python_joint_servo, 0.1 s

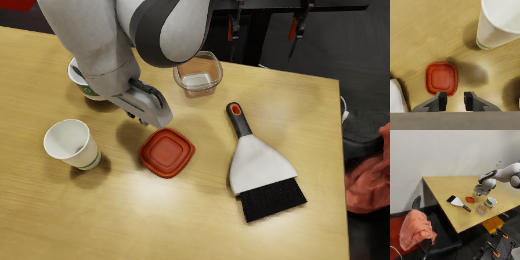R joints -16 56 -21 -87 43 135 22, 587 -370 100, 13 14 -98, -60 -78 -19, 26. Camera 862 -252 552, -47 0 -89, 2 100 -1
arm.servo_j([-0.281, 0.981, -0.373, -1.516, 0.743, 2.364, 0.385])
arm.gripper.move(0.026)

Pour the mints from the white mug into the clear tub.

arm.servo_j([-0.265, 0.875, -0.420, -1.642, 0.686, 2.369, 0.295])
arm.gripper.move(0.028)
